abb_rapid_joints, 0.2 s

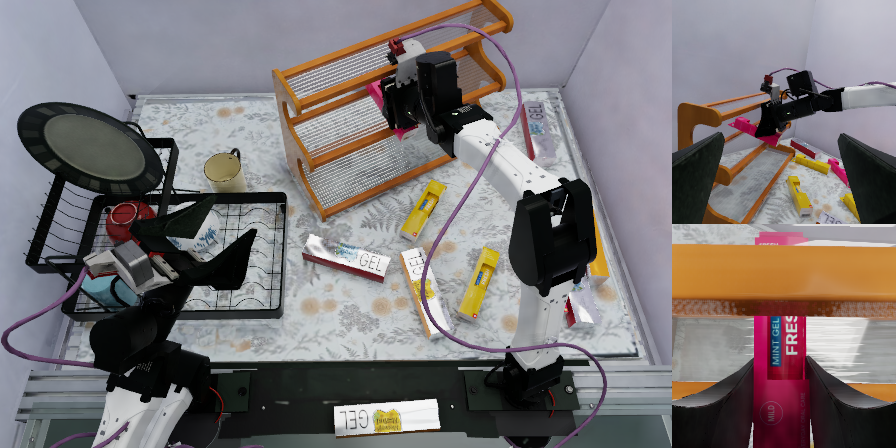R joints 21 112 96 -11 -6 -3, 528 -83 201, 79 41 -45, 47 -88 1, 36. L joints -17 9 18 28 18 -23, 168 187 362, 64 -51 58, -69 -71 13, 91. Camera -183 23 941, 50 1 -86, -1 -100 -2
T_ROB_R: MoveAbsJ [21.2,111.6,95.9,-11.0,-6.2,-3.3], vmax, fine, tool0;
T_ROB_R: g_MoveTo 36.3;
T_ROB_L: MoveAbsJ [-17.4,8.6,18.1,27.8,18.2,-22.6], vmax, fine, tool0;
T_ROB_L: g_MoveTo 90.8;

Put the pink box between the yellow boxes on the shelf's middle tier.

T_ROB_R: MoveAbsJ [21.9,112.6,95.3,-8.4,-5.4,-2.1], vmax, fine, tool0;
T_ROB_R: g_MoveTo 29.5;
